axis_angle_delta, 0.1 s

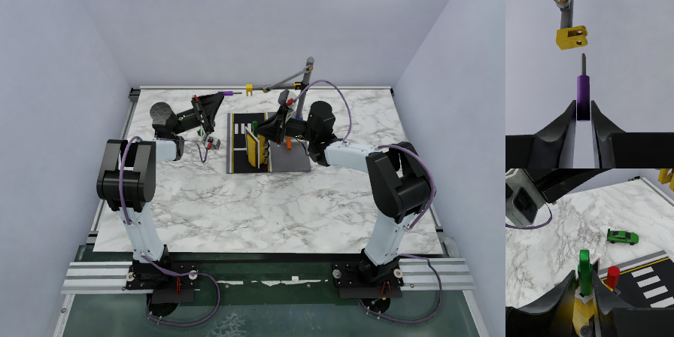R 406 17 186, 29 96 -2, 95 -29 -6, 14. L 482 130 245, 34 -93 10, 25 -1 -97, 13. Camera -108 40 840, 49 -1 -87, -1 -100 0

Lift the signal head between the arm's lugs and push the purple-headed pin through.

right position: -0.3 -0.1 3.1; rotation: 0.36 -0.92 0.16 3.5; gripper: 0.0
left position: 0.0 0.0 0.0; gripper: 0.0
